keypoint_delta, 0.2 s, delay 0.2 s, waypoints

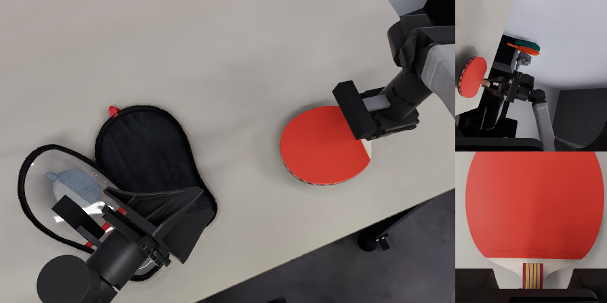R 287 794 383, -24 97 -6, -34 -3 94, 25. L -36 604 175, 61 2 79, -20 -96 18, 60. Camera 841, 0 92 39, 100 0 0

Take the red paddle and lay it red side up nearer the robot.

R505530502500500514517504467 L499500501502500499501500498
